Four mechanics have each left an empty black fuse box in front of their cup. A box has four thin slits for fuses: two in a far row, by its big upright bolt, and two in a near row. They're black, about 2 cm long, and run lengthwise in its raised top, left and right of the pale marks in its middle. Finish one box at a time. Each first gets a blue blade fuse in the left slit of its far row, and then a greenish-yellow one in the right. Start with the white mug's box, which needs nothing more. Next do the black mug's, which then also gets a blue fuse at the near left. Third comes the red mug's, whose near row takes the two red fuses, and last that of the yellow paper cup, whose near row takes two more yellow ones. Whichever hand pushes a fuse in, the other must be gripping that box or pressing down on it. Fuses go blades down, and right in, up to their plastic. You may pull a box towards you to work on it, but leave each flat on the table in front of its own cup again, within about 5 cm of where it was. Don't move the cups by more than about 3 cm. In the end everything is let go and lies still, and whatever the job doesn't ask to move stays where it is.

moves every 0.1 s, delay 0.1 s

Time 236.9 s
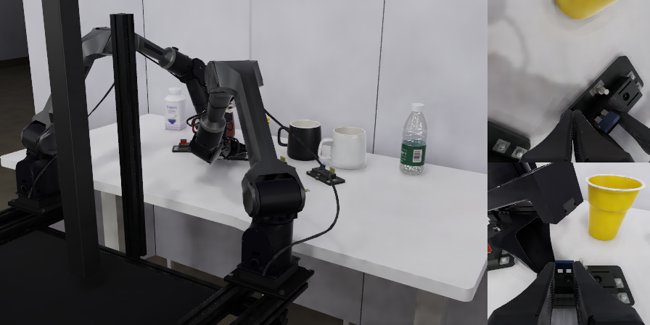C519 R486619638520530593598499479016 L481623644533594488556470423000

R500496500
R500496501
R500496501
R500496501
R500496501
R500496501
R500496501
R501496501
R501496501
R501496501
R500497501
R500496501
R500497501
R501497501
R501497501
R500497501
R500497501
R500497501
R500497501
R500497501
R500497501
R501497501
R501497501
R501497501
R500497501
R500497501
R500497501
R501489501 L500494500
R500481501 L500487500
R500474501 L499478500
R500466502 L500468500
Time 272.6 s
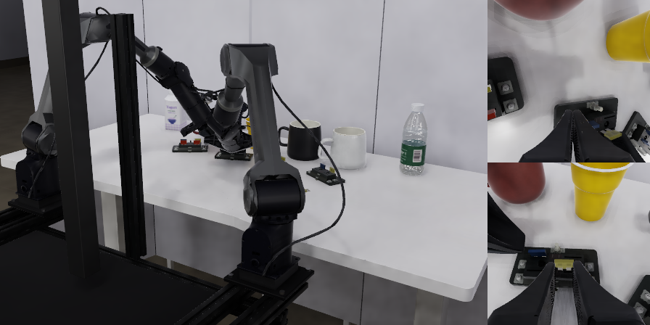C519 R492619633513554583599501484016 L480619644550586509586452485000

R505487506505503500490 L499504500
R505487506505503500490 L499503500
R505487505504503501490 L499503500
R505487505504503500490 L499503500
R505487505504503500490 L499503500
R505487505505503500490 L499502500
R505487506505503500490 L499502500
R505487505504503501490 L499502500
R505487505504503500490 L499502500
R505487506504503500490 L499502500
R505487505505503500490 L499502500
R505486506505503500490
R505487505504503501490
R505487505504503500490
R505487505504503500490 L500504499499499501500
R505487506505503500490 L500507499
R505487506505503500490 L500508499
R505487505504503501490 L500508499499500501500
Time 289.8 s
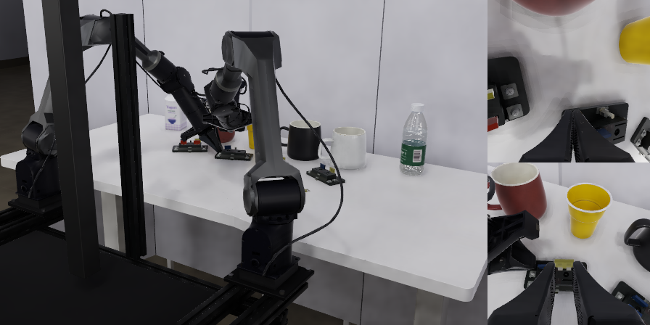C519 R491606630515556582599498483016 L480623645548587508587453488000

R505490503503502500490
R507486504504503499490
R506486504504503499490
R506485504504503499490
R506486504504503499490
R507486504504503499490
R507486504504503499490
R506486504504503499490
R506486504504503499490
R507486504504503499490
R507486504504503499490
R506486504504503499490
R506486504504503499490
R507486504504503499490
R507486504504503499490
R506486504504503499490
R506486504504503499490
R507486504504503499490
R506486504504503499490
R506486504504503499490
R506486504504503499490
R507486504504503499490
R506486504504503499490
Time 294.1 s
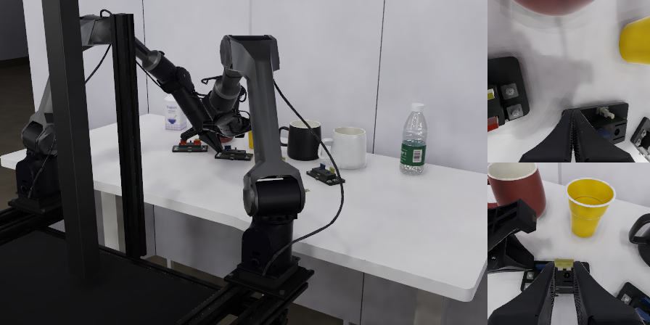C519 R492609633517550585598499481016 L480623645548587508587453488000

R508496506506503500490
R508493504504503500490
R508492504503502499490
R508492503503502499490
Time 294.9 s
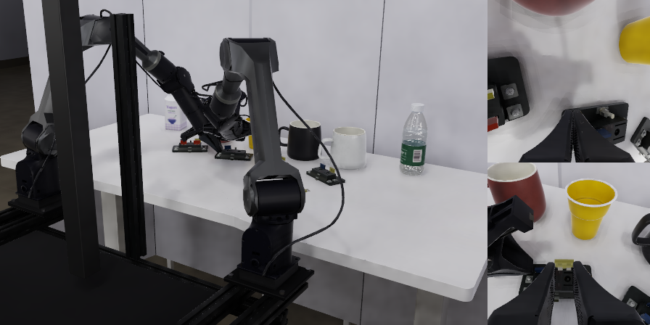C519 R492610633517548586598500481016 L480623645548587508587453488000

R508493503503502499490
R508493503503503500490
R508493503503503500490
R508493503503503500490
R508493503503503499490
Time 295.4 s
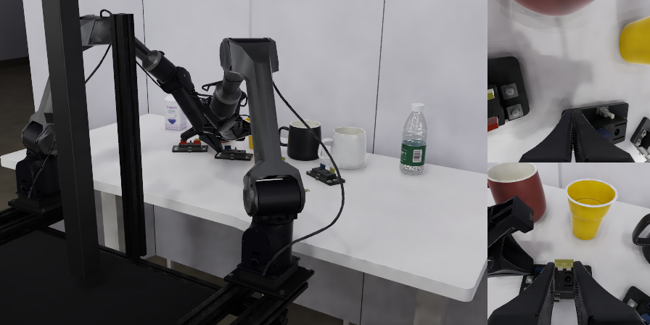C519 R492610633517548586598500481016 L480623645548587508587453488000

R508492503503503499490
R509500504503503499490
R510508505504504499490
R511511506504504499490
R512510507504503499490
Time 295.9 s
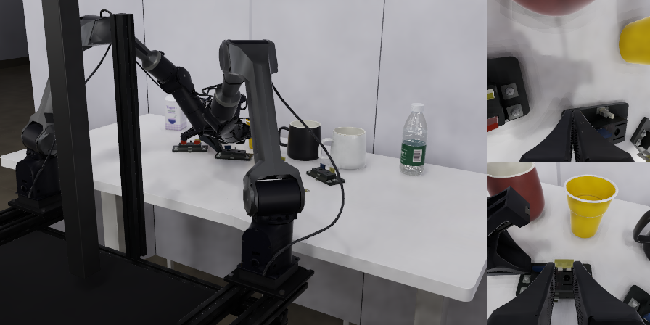C519 R493614634518547586598500480016 L480623645548587508587453488000

R512504507504502500490
R511501506504502500490
R510496505504502500490
R508494504503502499490
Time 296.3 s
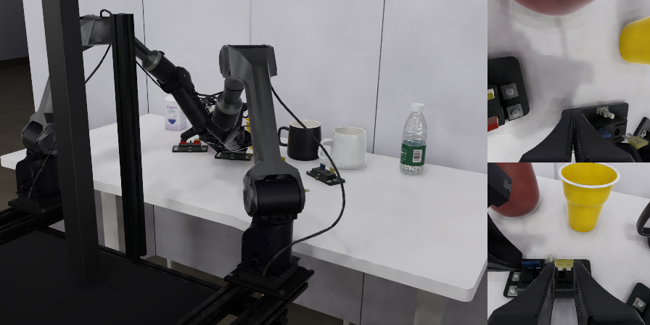C519 R494617635518547587598500480016 L480623645548587508587453488000

R508493504503502499490
R508492504503503499490
R508492504503503500490
R507492504503503500490
R507492504503503500490
R507491504503503500490
R507491504503502500490
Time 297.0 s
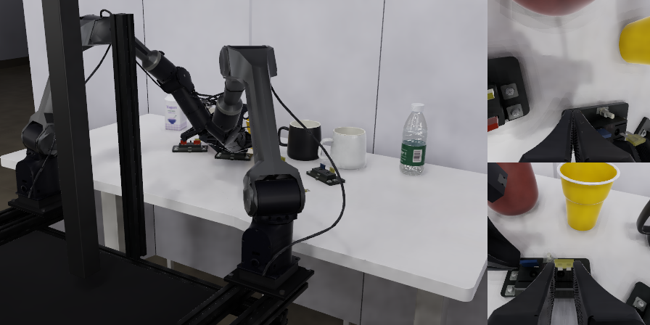C519 R494618635518547586598500480016 L480623645548587508587453488000

R507491504504502499490
R507491504504502500490
R507491504503502500490
R507491504503503500490
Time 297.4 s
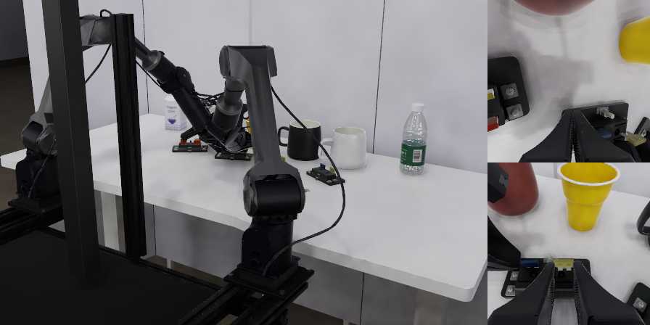C519 R494617635518547587598500480016 L480623645548587508587453488000

R507492503503503499490
R508493505505503500490
R509495508507503500490
R509494508507503500490
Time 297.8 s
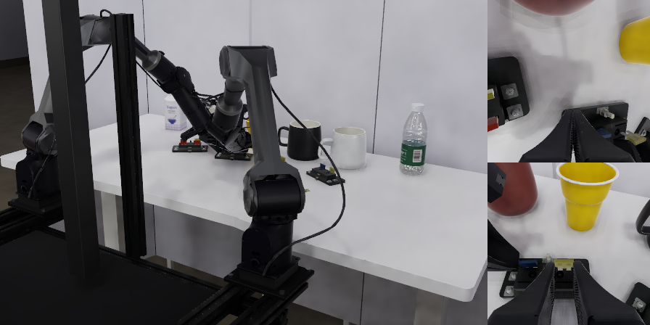C519 R495618635518546587598500480016 L480623645548587508587453488000

R508493506505502500490
R508490505504502500490
R507490505504502500490
R507490504504502500490
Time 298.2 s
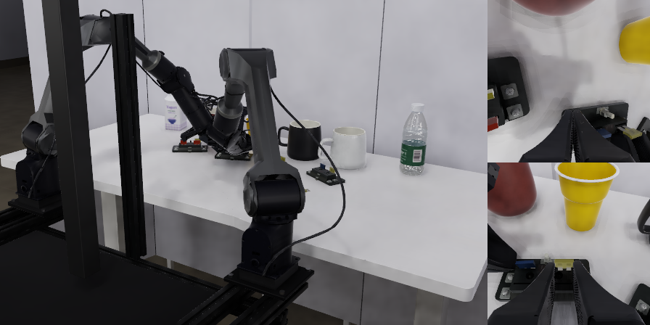C519 R495619635518545587598500479016 L480623645548587508587453488000

R506490504504502500490
R506490504504502500490
R507490504504502500490
R507490504504502500490
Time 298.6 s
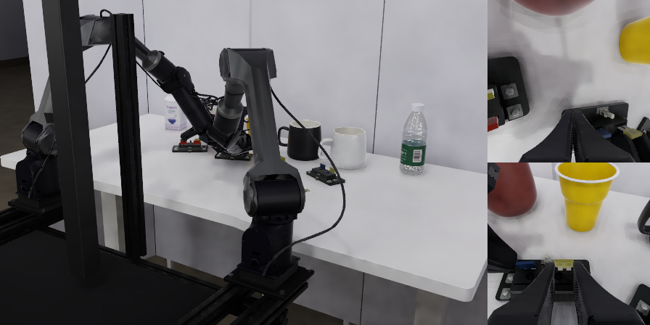C519 R495619636518545588598501480016 L480623645548587508587453488000

R507490504504502500490
R507491504503503499490
R507491504503503499490
R507491504503503500490
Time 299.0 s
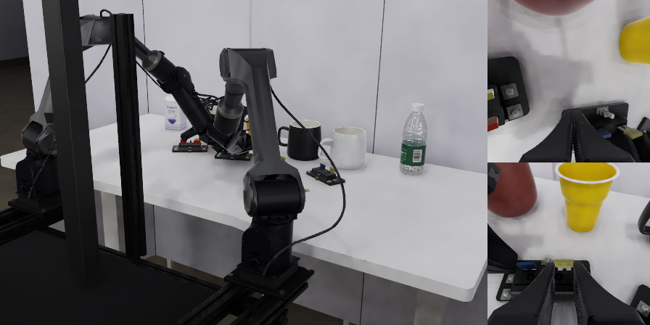C519 R495619636518545588598501479016 L480623645548587508587453488000

R507490504504503500490
R507490504504502500490
R507490504504502500490
R507490505504502500490 L496509496498501502500
R507491505504502500490 L492519493496502505500
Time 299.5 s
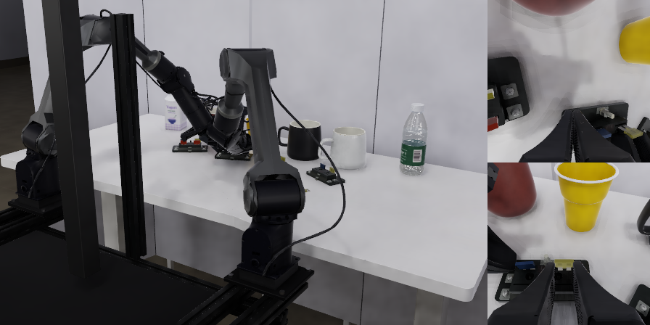C519 R495619636518545588598501480016 L480623645548587508587453488000

R507492505505502500490 L490524490495502506500
R506493505505502500490 L488528488494502507500
R507493505505502499490 L489527490495502507500
R507493505505502499490 L489526490495502506500
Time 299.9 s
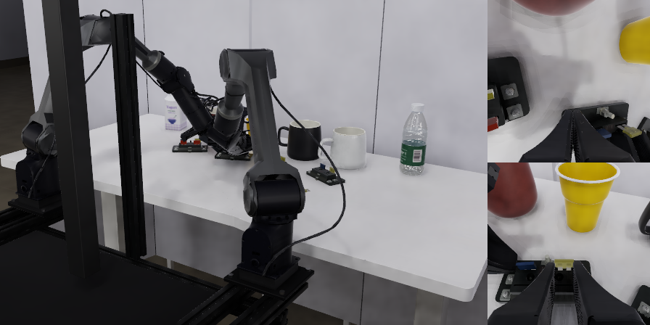C519 R495619636518544588598501480016 L480623645548587508588453488000

R506493505504502499490 L489526490495501506500
R506494504504502500490 L489526490495502506500
R507493504504502500490 L489526490495502506500
R507493504504503500490 L489526490496502506500
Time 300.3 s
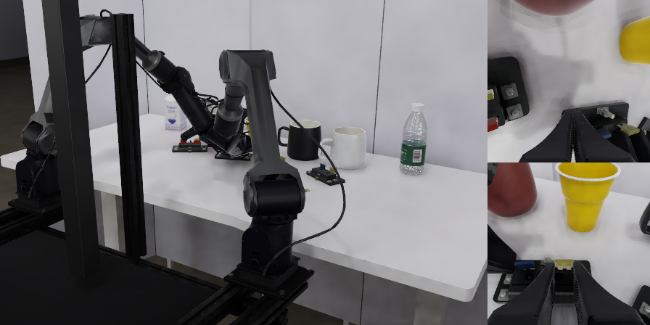C519 R495620636518543589598501480016 L480623645548587508588453488000

R507493504503503500490 L489526490495502506500
R507493504503502500490 L489526490495501506500
R507493504503502500490 L495510496498500502500
R506493504503502500490 L502494503502499498500
R506493504503502500490 L501497502
R506493504503502500490
R506493504503502500490
R506493504503502500490
R506493504503502500490
R506493504503502500490
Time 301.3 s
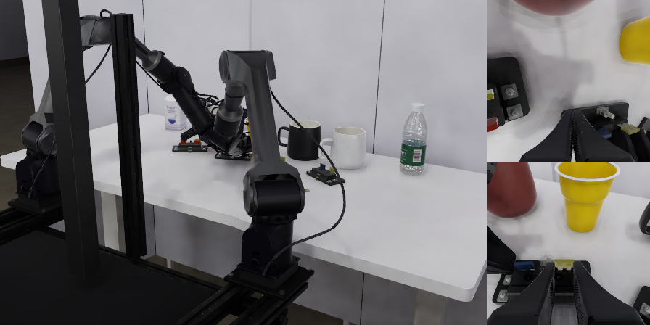C519 R495620636518542589598501480016 L480623645548587508588453488000

R505493503503502500490
R504494503
R504494503
R504494503
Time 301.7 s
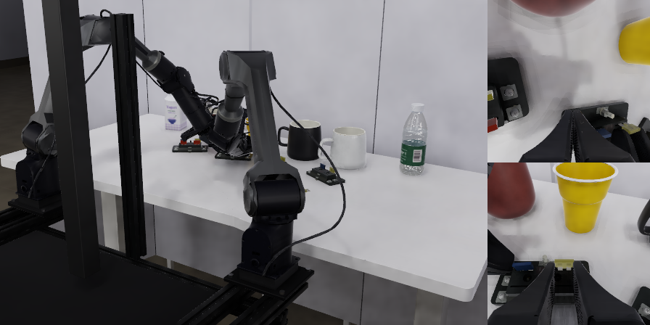C519 R496620636519542589598501479016 L480623645548587508587453488000

R504494503
R503494503
R503494502
R503495502
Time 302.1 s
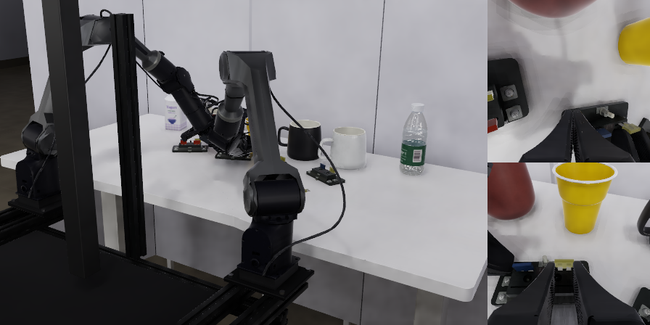C519 R496620637519542589598501479016 L480623645548587509587453488000

R503495502
R503495502
R503495501
R503495501
R503495502
R503495501
R503495501
R503495501
R503495501
R502497501500500500490 L496509495497501503500
R501498501 L492519491496502505500
R500499500499500501490 L490524490495502506500
R499500500 L488529488494502507500
L489526489494502507500
L490525490494501507500
L497509497498500502500
L503494503501499498500
L502496502
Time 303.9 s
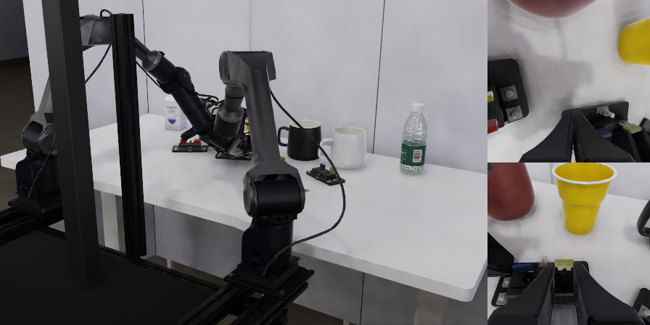C519 R496619637519542589598501479016 L480623645548587509587453487000

hold
hold
hold
R500500500499499500514 L496509495497501503500
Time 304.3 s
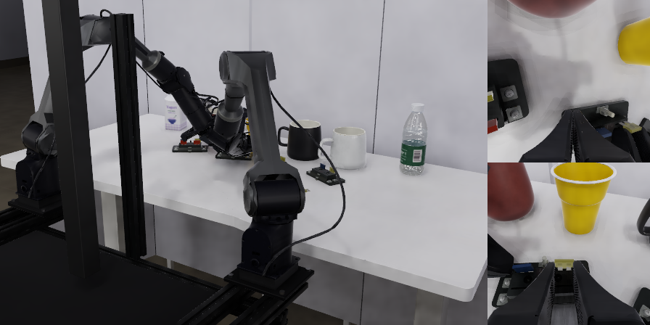C519 R496620637519542589598502478016 L480623645548587509587453487000

R500499500500499500505 L492519492495501505500
L490524491495501506500
R497498499 L488528488494502507500
R497498499 L489527489494501507500
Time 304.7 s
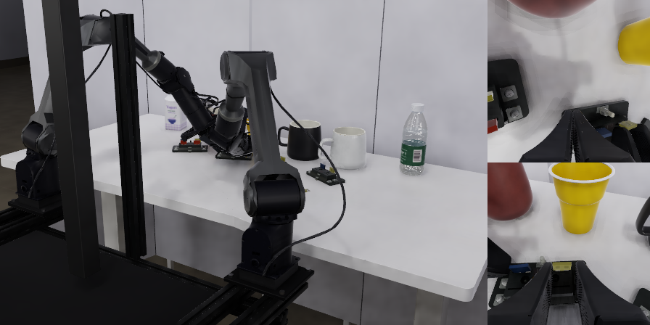C519 R496620637519542589598502478021 L480623645548587509587453487000

R498498499 L490526490494501507500
R498498499 L497509496497500502500
R497498499 L503494502501499499500
R497498499 L501497501
R497499499
R498498499
R498498499
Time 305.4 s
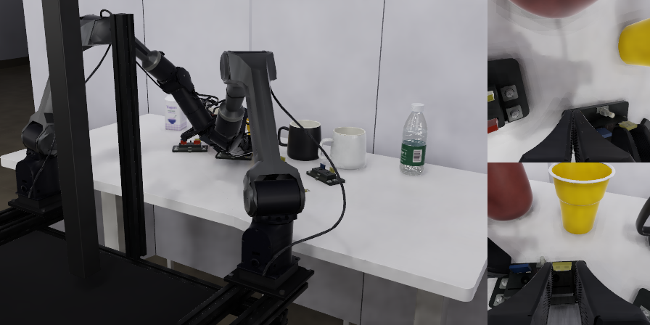C519 R496620637519542589598502478021 L480623645548587509587453488000

R497499499
R498499499
R498498499
R497498499
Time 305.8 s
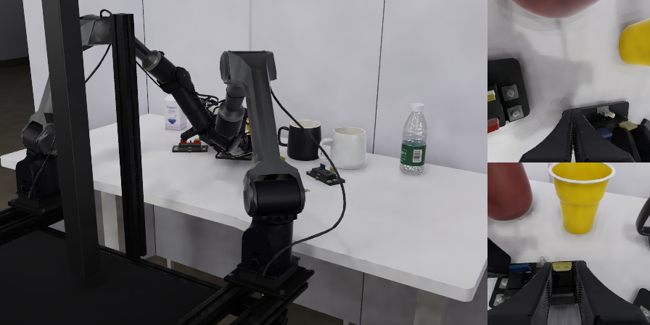C519 R496620637519542589598502478021 L480623645548587509587453488000

R498499499
R498498499
R497498499
R497499499
R497498499
R498496501
R498494502502500500500
R498494502
R499495501
R498496500
R498496500
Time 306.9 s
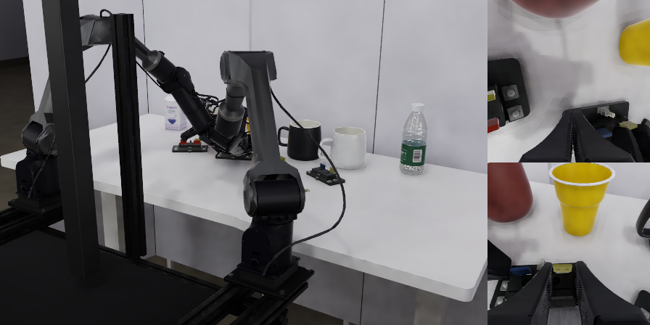C519 R496619637519542589598502478021 L480623645548587509588453488000

R498496500
R498496500
R498496500
R498496500
R499497500
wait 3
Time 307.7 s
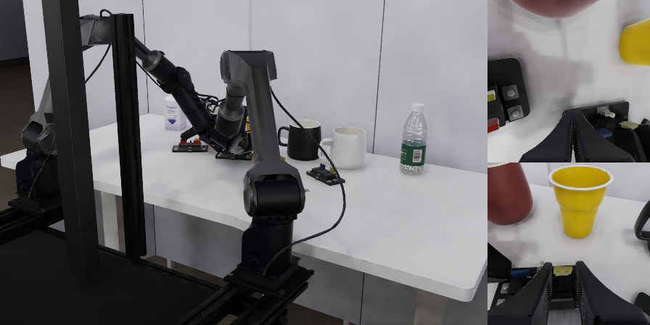C519 R497618638519541589598502478021 L480623645548587509588453488000

hold
R499496500 L497509497498501502500
R500493500 L493519493496502504500
R499490500 L491524490495502506500
R499489500 L488529488494502507500
R498493500 L489528488494502507500
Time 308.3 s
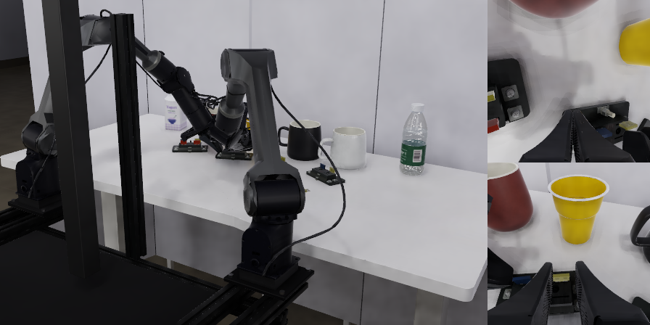C519 R497615638520540590597503477021 L480623645548587509588453488000

R497497500 L489527489494502506500
R496501502498499500479 L489526489494502506500
R494502504498499500479 L489526489495502506500
R494503505498498500492 L489527488495502506500
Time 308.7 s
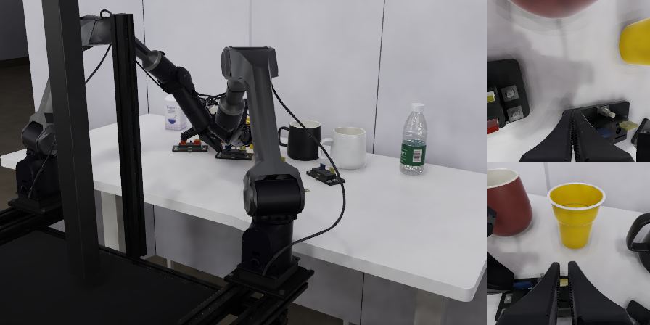C519 R497613638521539590597502476000 L480623645548587508588453488000

R495506505 L489527489495501506500
R495511502498498500500 L489526489495501506500
R496515501 L489527489495501506500
R496519500497498500500 L489527489495501506500
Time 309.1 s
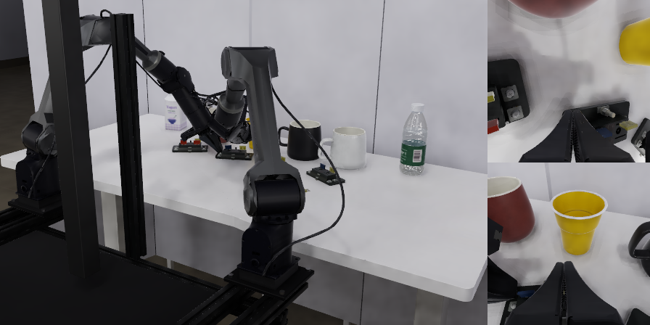C519 R497612640520539590597503477000 L480623645548587508588453487000

R497519500 L489527489495501506500
R497518500 L489527489495501506500
R498518500 L489526489495501506500
R498515500 L489526489495501506500
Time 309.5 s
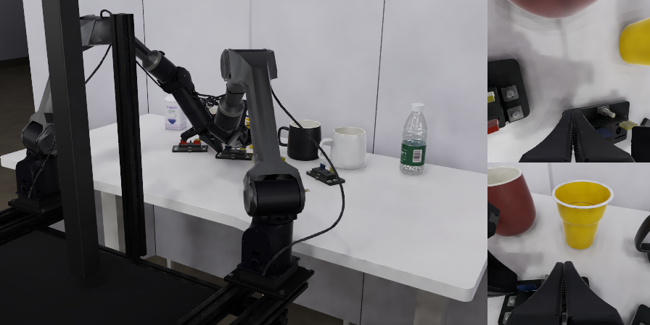C519 R496615640519540590597503478000 L480623645548587508588453487000

R499512500 L488527489495501506500
R499510500 L495511496498500502500
R499509500 L502495502501499498500
R499509500 L501497501
R499509500
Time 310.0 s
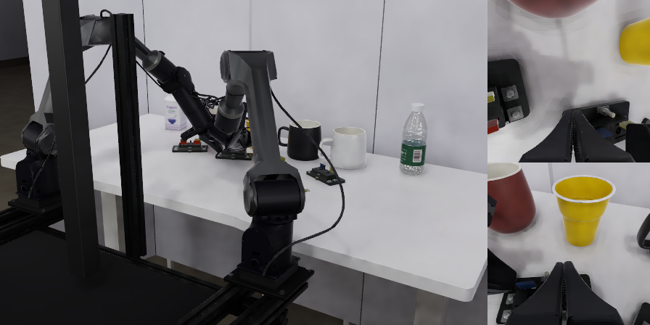C519 R496617640519540590598503478000 L480623645548587508588453487000

R499507500
R499505499
R499505499
R499505499
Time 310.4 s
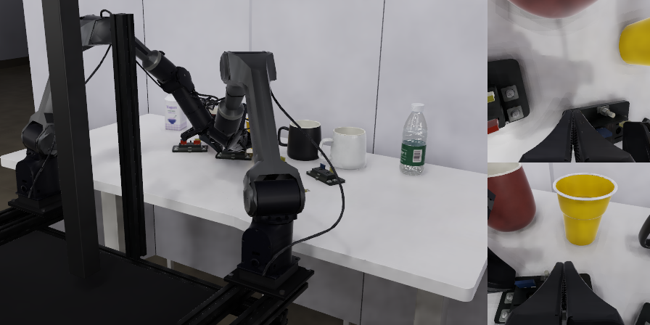C519 R496617640519540590598503478000 L480623645548587508588453487000

R500505499
R500505499
R500505499
R499505499
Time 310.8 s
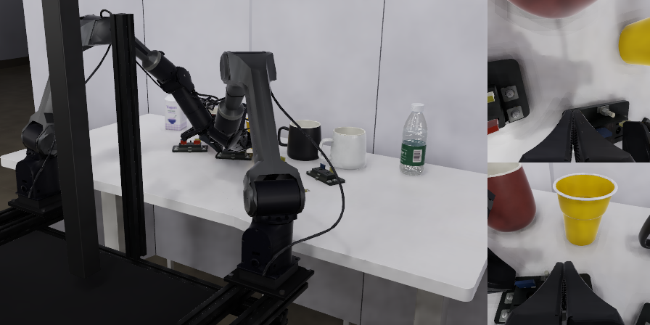C519 R496617640519540590598503478000 L480623645548587508587453487000

R499505499
R499505499
R499505499
R499496499
R500488499
R500480499
R499472499
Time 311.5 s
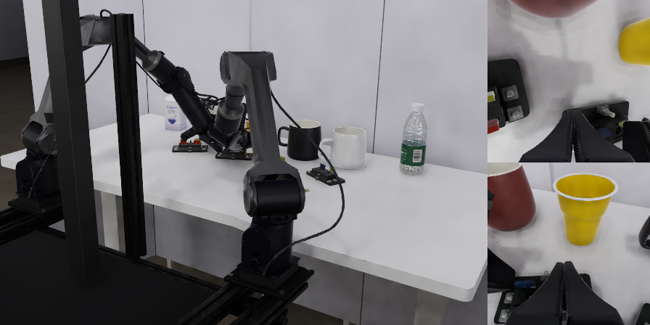C519 R496617639519542589598502478000 L480623645548587508587453487000

R504471492500500500500
R508473485500499499500
R518480466492487491500
R525487449485475482500
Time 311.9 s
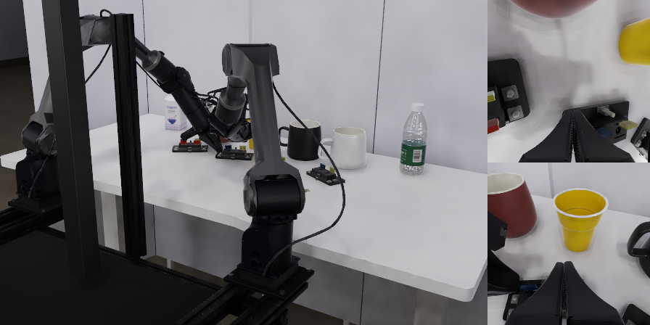C519 R498610635517543589598499481000 L480623645548587508587453487000

R528493444479467472514
R525496445477465466505
R522499448476462463500
R520502450476460463500
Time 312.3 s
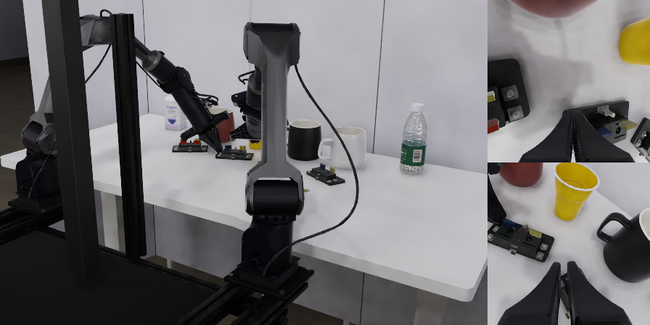C519 R508608618502562579592468522000 L480623645548587508587453487000

R520505450477458465510
R521507449477456467511
R519507451476458468513
R518506453475461468508
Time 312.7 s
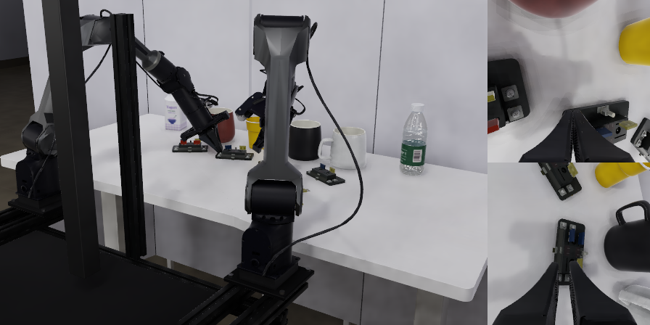C519 R515611603496582558554453570014 L480623645548587508587453487000

R520503456474464464510
R522502458474467461506
R524503458473470459507
R524503458473472458500
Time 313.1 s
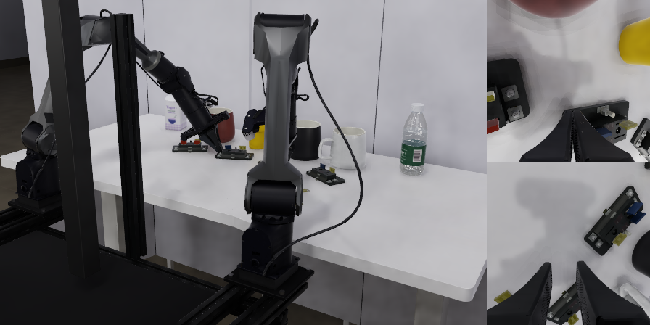C519 R521614589514594532503468595024 L480623645548587508587453487000

R524503460476478463500
R523505461479483469500
R518507466484491480500
R514506472489497489500
